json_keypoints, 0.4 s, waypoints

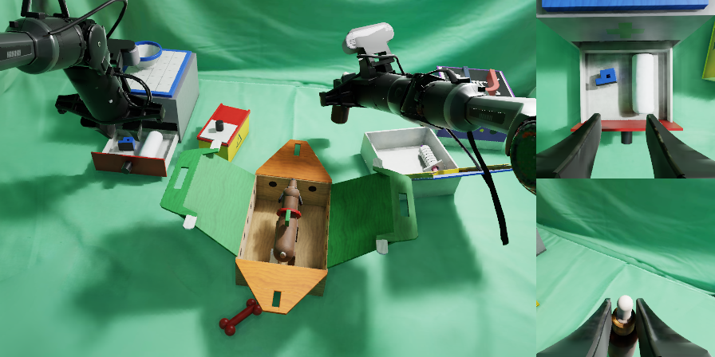R 596 -66 129, 80 42 -43, 48 -88 3, 19. L 459 294 91, 37 -1 -93, -1 -100 0, 39. Camera -130 16 575, 72 5 -69, 10 -99 4
{"right": {"points": [499.7, -116.1, 180.4, 586.3, -48.4, 128.4, 605.1, -83.0, 129.7]}, "left": {"points": [414.7, 295.1, 202.6, 459.1, 264.9, 91.2, 459.5, 324.1, 91.1]}}

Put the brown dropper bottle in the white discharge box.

{"right": {"points": [503.6, -163.0, 213.6, 601.4, -137.3, 146.4, 607.5, -173.2, 151.6]}, "left": {"points": [414.4, 296.1, 201.6, 458.9, 265.6, 90.4, 459.3, 325.1, 90.2]}}
